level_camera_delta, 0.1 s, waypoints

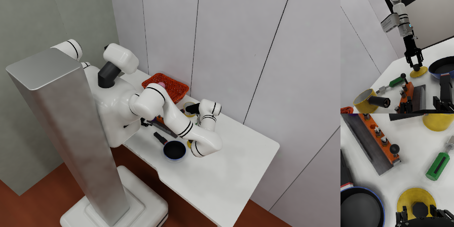R 140 981 752, -11 97 23, 93 1 38, 49. L -109 955 871, 95 19 -24, -31 45 -84, 45. Camera 1027, 0 72 70, 100 0 0

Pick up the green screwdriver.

R509432514499514501501 L500500500501500501501
